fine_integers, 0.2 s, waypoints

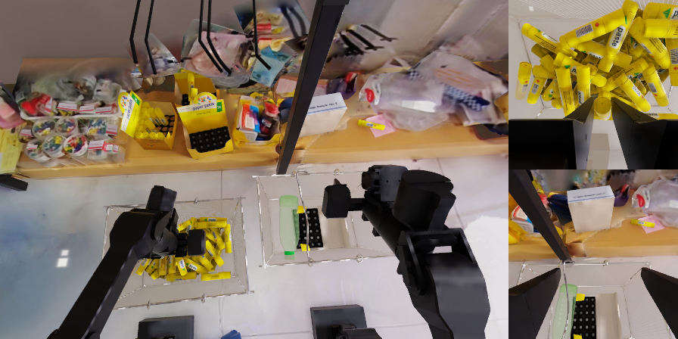R 349 -241 323, 74 1 -68, -2 -100 -3, 86. L 248 201 118, -10 1 -99, 1 -100 -1, 17. Camera 202 -12 814, 36 -2 -93, -6 -100 0
34882,-24093,32290,-28615,411,-12541,8600,24810,20113,11813,-31244,-237,1627,1694

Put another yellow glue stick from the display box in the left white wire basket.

34884,-24097,32309,-28615,405,-12551,8600,24850,20124,11809,-31248,-247,1603,1402
